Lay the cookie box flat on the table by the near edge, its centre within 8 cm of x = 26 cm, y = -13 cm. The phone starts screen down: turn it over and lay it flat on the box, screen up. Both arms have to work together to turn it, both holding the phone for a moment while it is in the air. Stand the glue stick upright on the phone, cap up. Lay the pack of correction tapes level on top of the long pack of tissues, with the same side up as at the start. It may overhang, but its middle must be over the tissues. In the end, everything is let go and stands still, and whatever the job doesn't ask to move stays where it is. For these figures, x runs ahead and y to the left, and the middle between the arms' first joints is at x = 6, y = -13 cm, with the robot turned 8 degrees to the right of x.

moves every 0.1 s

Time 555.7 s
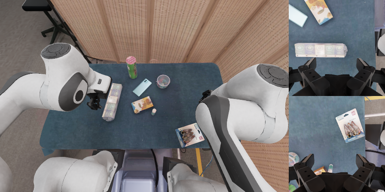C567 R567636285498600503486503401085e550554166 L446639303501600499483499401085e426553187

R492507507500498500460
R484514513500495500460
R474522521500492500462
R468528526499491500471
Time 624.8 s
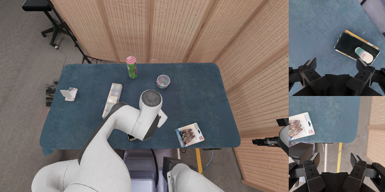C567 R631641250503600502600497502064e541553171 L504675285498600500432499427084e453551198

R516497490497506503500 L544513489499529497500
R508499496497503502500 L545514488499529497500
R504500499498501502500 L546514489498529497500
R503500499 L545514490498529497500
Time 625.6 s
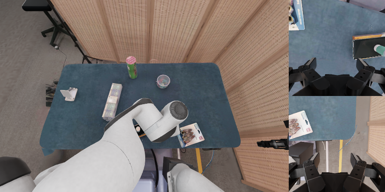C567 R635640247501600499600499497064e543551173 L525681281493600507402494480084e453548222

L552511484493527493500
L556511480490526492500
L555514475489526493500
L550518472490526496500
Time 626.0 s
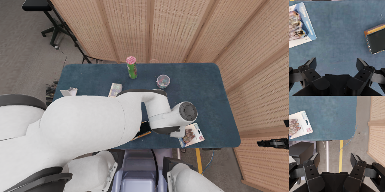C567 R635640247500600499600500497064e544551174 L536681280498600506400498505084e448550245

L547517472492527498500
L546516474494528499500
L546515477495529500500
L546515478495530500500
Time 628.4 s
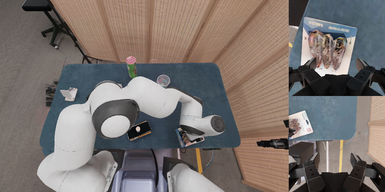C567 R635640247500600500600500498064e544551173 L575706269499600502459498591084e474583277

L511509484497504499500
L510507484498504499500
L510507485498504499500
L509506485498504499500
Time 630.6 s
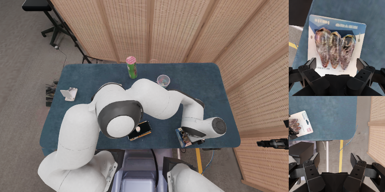C567 R635640247500600500600500498064e544551173 L578708265500600500462501593084e476585277

L498500499
L498500499
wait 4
L500502500
L500505499501501500500
L500508498
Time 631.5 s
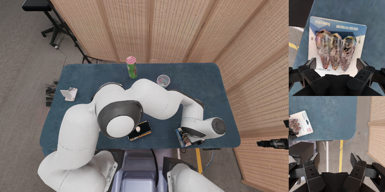C567 R635640247500600500600500498064e544551173 L577708264500600499462501593084e476585277

L501511498501502500500
L502513498
L504514499
L505513500
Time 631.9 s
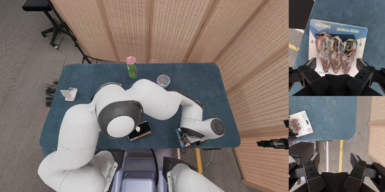C567 R635640247500600500600499498064e544551173 L576710264499600499463501593084e477585277

L506511500
L506509501
L507509501
L506508501
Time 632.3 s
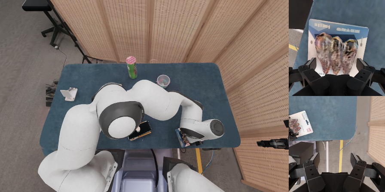C567 R635640247501600500600499498064e544551173 L576711263499600500464500593084e477586277

L506506501
L506503502
L505501502
L503500502
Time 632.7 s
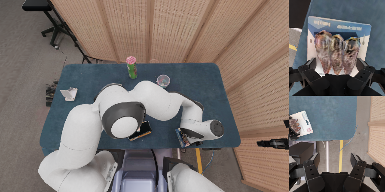C567 R635640247501600500600499498064e544551173 L578712264500600500465500594084e478587277

hold
hold
hold
hold
hold
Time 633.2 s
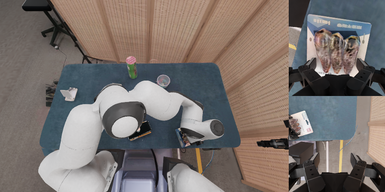C567 R635640247501600500600499498064e544551173 L578712264500600500464500593084e478588277

hold
hold
hold
hold
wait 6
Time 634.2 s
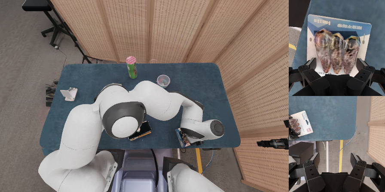C567 R635640247501600500600499498064e544551173 L578712264500600500464500593084e478588277

L499499500500501500460
L499499500500501500460
L499499500500501500460
L499499500500501500460
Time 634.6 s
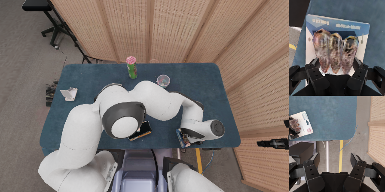C567 R635640247501600500600499498064e544551173 L578712264500600500464500593067e478587277

L499500499500501500460
L499500500500501500460
L499500499500501500460
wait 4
L494485503500499500490
L489470506
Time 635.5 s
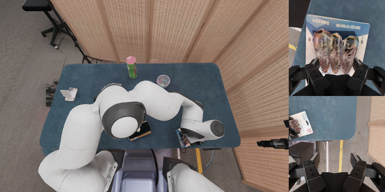C567 R635640247501600500600499498064e544551173 L578712264500600501464499593067e478587277

L477465514500495500490
L467465522500492500490
L458470527500489501490
L465479520499491500490
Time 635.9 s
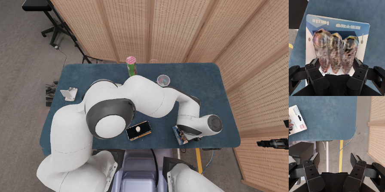C567 R635640247500600500600499498064e544551173 L572704269500600502460498592067e471580277

L465485518499490500490
L466489517498490499490
L463490519498488498490
L472490514498490498490
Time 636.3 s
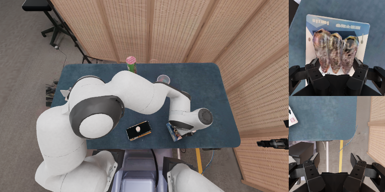C567 R635640247500600500600499498064e544551173 L560702277498600501453498588067e463574276

L470490516499489498490
L468489517499489498490
L464488520499487498490
L472489516499489498490
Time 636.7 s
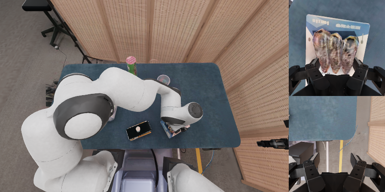C567 R635640247500600500600499498064e544551173 L550701283498600501446498584067e456570276

L470489517500489498490
L469489518500488497490
L465489520499487497490
L472490516499489498490
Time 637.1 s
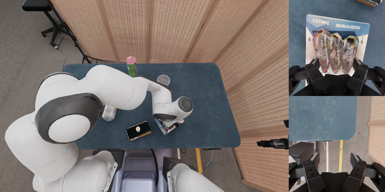C567 R635640247500600500600499498064e544551173 L540700289498600501438498579067e450566273

L470490517500490498490
L469490517500490498490
L465489519500489497490
L473490516500491497490
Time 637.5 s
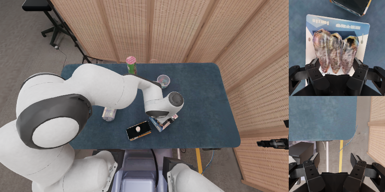C567 R635640247500600500600499498064e544551173 L530699295498600501431498572067e445562271

L470490517500491498490
L468490518500491498490
L464490519500490498490
L472491516500492497490
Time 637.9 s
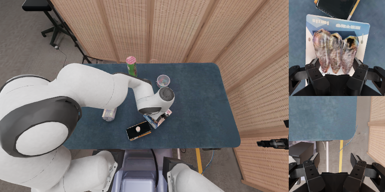C567 R635640247500600500600500498064e544551173 L520698300497600500425498566067e440559267

L469491517500491497490
L467491517500491497490
L463490519500490498490
L471491515501492498490
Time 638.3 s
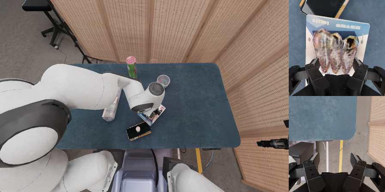C567 R635640247500600500600500498064e544551173 L510697305498600499420499560067e436556263

L470491516501491498490
L468491516501491498490
L463491518501490498490
L471492515502492498490
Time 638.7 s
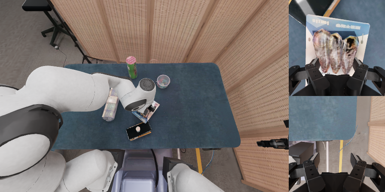C567 R635640247500600500600500498064e544551173 L499695309498600499415499553067e433554259

L468492516502491498490
L466492515502490498490
L461492517502489498490
L469493515502492498490
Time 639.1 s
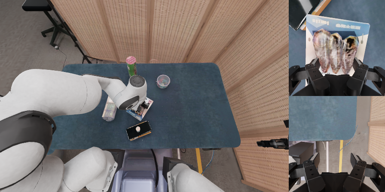C567 R635640247500600500600500498064e544551173 L490694313498600499412499547067e432552255

L467493516502492498490
L466493515502491498490
L461492517502490498490
L469493515502492499490
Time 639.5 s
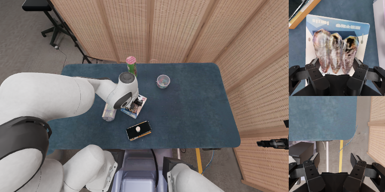C567 R635640247500600500600500498064e544551173 L478693317499600498408499538067e432550250

L466493515503492499490
L465493515503491499490
L460493517503490499490
L467494515503492499490
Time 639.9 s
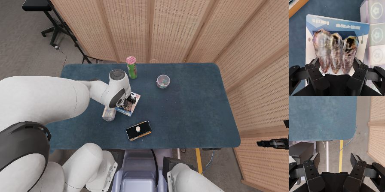C567 R635640247500600500600500498064e544551173 L467692320499600498405499531067e433548246

L466494516503491499490
L465494516503491499490
L459493518503490499490
L467494515502492499490
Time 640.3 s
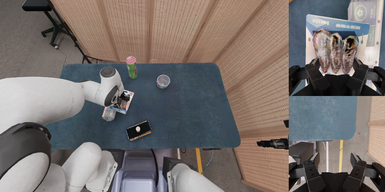C567 R635640247500600500600500498064e544551173 L456691323498600499403499523067e434548244

L468496515502492499490
L471497514502492498490
L469498515502492498490
L466498517502491498490
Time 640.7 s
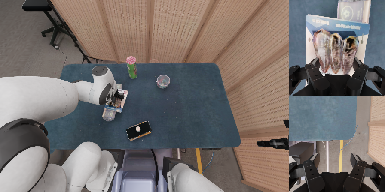C567 R635640247500600500600500498064e544551173 L447691325498600499401498515067e432548244

L475498516502494498490
L483502516502495498490
L489505515502495497490
L492508515502494497490
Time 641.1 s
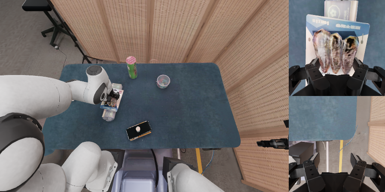C567 R635640247500600500600500498064e544551173 L439692326496600499401496513067e429548246

L493510516502493496490
L498508515502494496490
L502509514502495495490
L504508514502496496490
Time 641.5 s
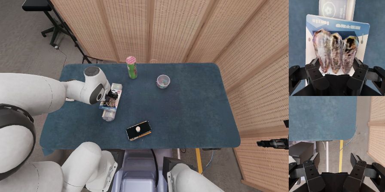C567 R635640247500600500600500498064e544551173 L436695327497600499401497510067e423550249

L504508513502496497490
L504509514502496497490
L504509514502496497490
L504509514502496497490
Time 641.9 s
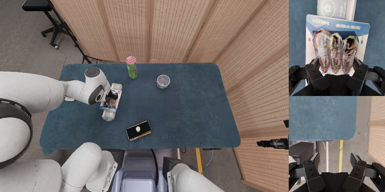C567 R635640247500600500600500498064e544551173 L436697327497600498401497510067e420551251

L504508513502496497490
L504505513502497497490
L504502513502497497490
L504500513502497497490
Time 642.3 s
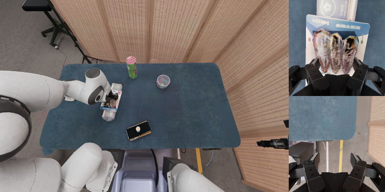C567 R635640247500600500600500498064e544551173 L436699327498600498400498509067e418552253

L504500513502497498490
L503499513502497498490
L503500511502497498490
L502500507501498498490
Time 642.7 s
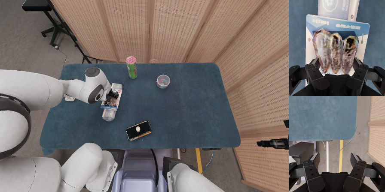C567 R635640247500600500600500498064e544551173 L437699330499600500400499507067e417553254

L501501504
hold
hold
hold
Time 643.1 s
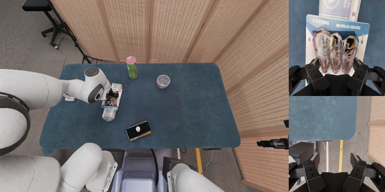C567 R635640247500600500600500498064e544551173 L437700331500600500400500506067e416553255

hold
hold
L500499499501500501518
L500499499500500501518
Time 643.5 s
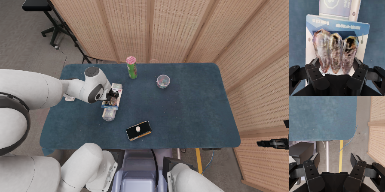C567 R635640247501600500600499498064e544551173 L437700331500600500400500506070e416553255

L500499499500500501518
L499499498500500501511
L498499498
L498499498
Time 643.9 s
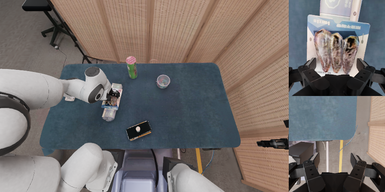C567 R635640247501600500600499498064e544551173 L437699331500600500400500506085e416553255

L498499498
L498499498
L498500498
L499500498
L499500497
L500501498
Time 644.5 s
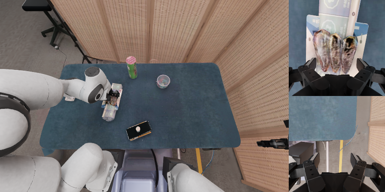C567 R635640247501600500600499498064e544551173 L437699331499600500400499506085e417553254

L498483496
L496465495
L489454491
L482455486500502503500
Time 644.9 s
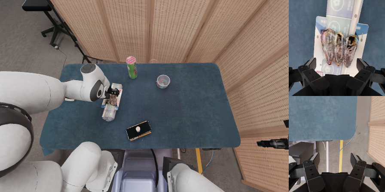C567 R635640247501600500600499498064e544551173 L438691331504600500400504504085e425550247

L472450477500503505500
L465445468500503506500
L461438464501503505500
L464439466502503504500e557507426
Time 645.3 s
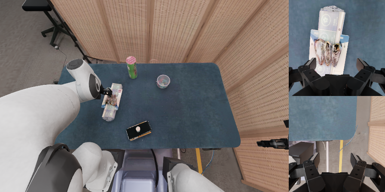C567 R635640247501600500600499498064e544551173 L428676324500600499400500503085e450547230

L469445468502503502500e534508435
L484466477501503500500
L494485484500504498500
L501499490498504498500
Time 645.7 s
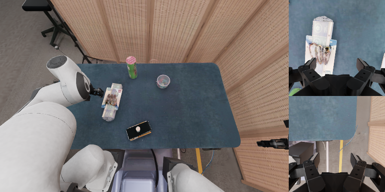C567 R635640247501600500600499498064e544551173 L422664318497600502400497503085e457549215

L503505494498504498500
L503505496498504498500
L503504497498503498500
L503503498498503498500
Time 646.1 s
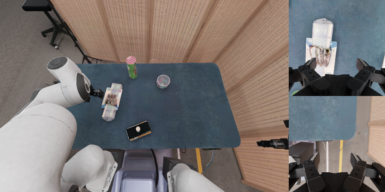C567 R635640247501600500600499498064e544551173 L422664317498600501400498505085e458549215

L502502500499502498500
L502502501
L501501502
L501500502
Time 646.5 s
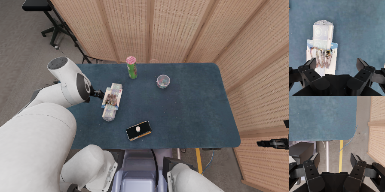C567 R635640247501600500600499498064e544551173 L422665316498600500400498507085e457549215

L501499502
L501499503
L500499503
L500499503
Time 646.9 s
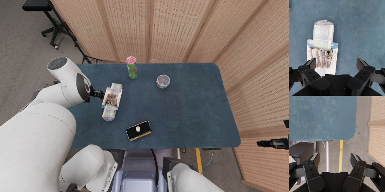C567 R635640247501600500600499498064e544551173 L422665316499600500400499507085e457549215

L500499502
hold
hold
hold
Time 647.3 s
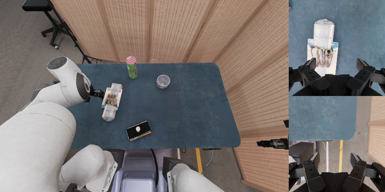C567 R635640247501600500600499498064e544551173 L423665317499600500400499507085e457549215

hold
hold
hold
hold
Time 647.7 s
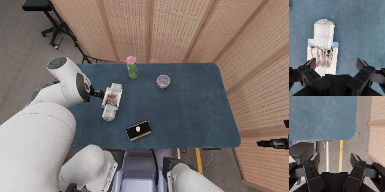C567 R635640247501600500600499498064e544551173 L423665317499600500400499507085e457549215

hold
hold
hold
hold
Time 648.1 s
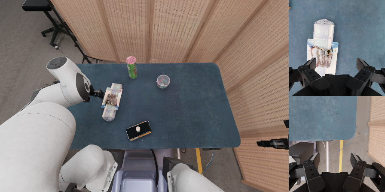C567 R635640247501600500600499498064e544551173 L422665317499600500400499507085e457549215

hold
hold
hold
hold
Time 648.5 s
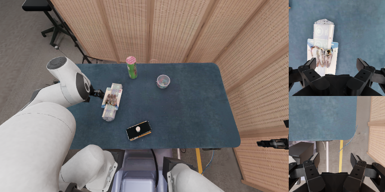C567 R635640247501600500600499498064e544551173 L422665317499600500400499507085e457549215

done
